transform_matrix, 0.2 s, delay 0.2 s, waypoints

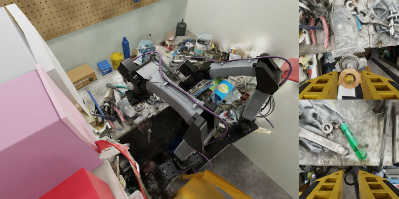R 356 -30 87, 41 6 -91, 20 -98 3, 17. L 293 286 240, 30 2 -95, 9 -100 1, 29. Camera -105 425 827, 52 -27 -81, -45 -89 0
right matrix: 0.889 0.202 0.411 0.356 0.195 -0.979 0.060 -0.030 0.415 0.027 -0.909 0.087; gripper: 0.017
left matrix: 0.951 0.087 0.298 0.293 0.085 -0.996 0.020 0.286 0.299 0.006 -0.954 0.240; gripper: 0.029

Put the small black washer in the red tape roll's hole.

right matrix: 0.851 0.231 0.472 0.382 0.198 -0.973 0.118 -0.078 0.486 -0.007 -0.874 0.123; gripper: 0.015
left matrix: 0.942 0.090 0.324 0.295 0.086 -0.996 0.027 0.287 0.325 0.003 -0.946 0.246; gripper: 0.025
